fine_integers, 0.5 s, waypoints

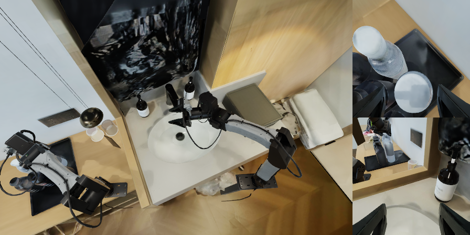R 280 44 176, 6 97 -22, 100 -6 -1, 60. L 145 676 114, 17 65 -74, 96 -28 -2, 59. Camera -102 46 889, 46 -3 -89, -6 -100 0
27956,4443,17602,-14257,-13338,-11275,6006,14477,67638,11387,-20637,-15364,-7817,5900

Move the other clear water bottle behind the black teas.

27948,4443,17606,-14258,-13344,-11268,5992,8745,63782,15604,-19667,-16749,-7366,5974
